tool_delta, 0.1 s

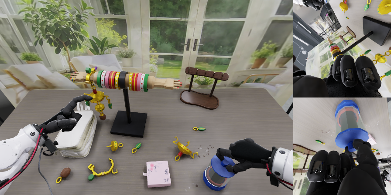R 268 549 245, -47 87 -14, 29 0 -96, 19, tips -14 -136 204, -4 -156 196, -10 -117 108, 4 -115 106, 15 -113 96. L -214 433 352, 99 -4 -13, 13 8 99, 93, tips -66 102 194, -46 217 193, -8 129 111, 4 125 96, 20 119 86. Camera 690, -1 68 73, 100 1 0

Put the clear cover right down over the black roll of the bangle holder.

R502501503500500500482t500500500i500500500m500500500l500500500 L500500500500500500500m500500500r500500500l500500500
